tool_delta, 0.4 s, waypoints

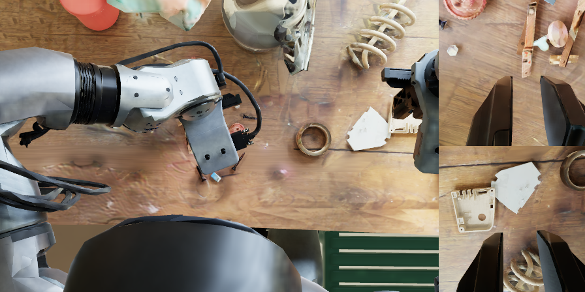R 215 563 65, -2 98 -19, -100 0 9, 19. L -33 670 80, 1 100 -2, -94 0 -35, 17. Camera 705, -1 100 4, 100 1 0

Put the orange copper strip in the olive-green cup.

R500500500500500500499 L498499528500500500501
